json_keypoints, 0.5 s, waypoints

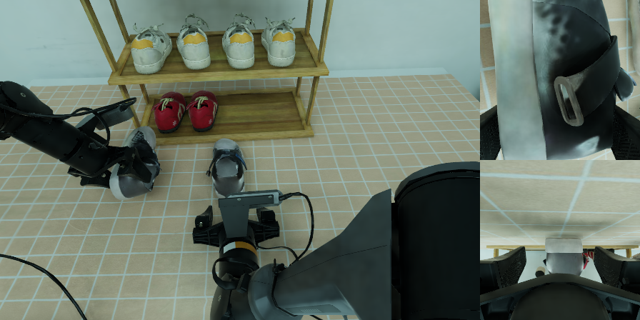R 299 -7 36, 88 6 -46, -7 100 0, 86. L 352 197 76, 16 -43 -89, -12 -90 42, 73. Camera 6 -25 496, 68 1 -73, -1 -100 -2
{"right": {"points": [193.2, -14.4, 91.2, 302.9, -59.9, 35.7, 295.8, 45.7, 35.8]}, "left": {"points": [332.9, 248.9, 182.0, 346.1, 155.2, 94.8, 357.6, 238.5, 56.2]}}

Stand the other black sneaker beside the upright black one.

{"right": {"points": [191.6, -13.0, 90.4, 302.1, -58.8, 36.2, 294.3, 47.7, 35.6]}, "left": {"points": [342.2, 194.5, 153.4, 357.6, 90.7, 89.8, 364.2, 126.9, 53.3]}}
